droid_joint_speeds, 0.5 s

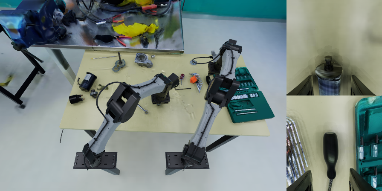R joints -25 146 145 -77 -3 -26, 491 -445 89, 20 -3 -98, 3 -100 4, 42. L joints -48 135 108 -59 -6 -50, 329 -106 17, 12 2 -99, 5 -100 -1, 44. Camera -119 -14 845, 51 0 -86, 0 -100 -1

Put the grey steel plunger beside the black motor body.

[0.00, 0.00, -0.01, 0.00, 0.00, 0.00, 0.57, 0.00, 0.01, 0.01, -0.02, 0.00, 0.00, 0.57]
